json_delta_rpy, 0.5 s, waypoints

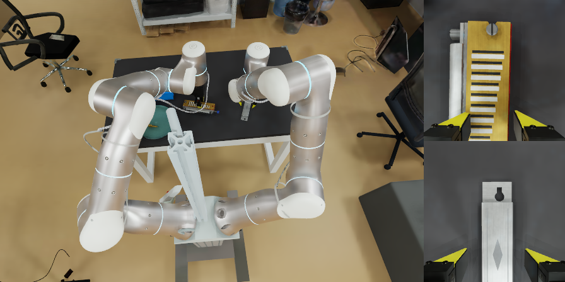R 593 -286 35, 1 0 -100, -34 -94 -1, 60. L 618 -18 44, 1 -2 -100, 96 -28 1, 42. Camera -173 -29 1036, 48 -3 -88, -9 -100 -2

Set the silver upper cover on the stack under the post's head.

{"right": {"position": {"x": -2.4, "y": 2.0, "z": -22.0}, "rotation": {"roll": -0.2, "pitch": 0.8, "yaw": 0.5}, "grip": 0.24}, "left": {"position": {"x": 0.3, "y": 7.3, "z": 40.7}, "rotation": {"roll": -2.1, "pitch": -0.9, "yaw": -0.2}, "grip": 0.68}}
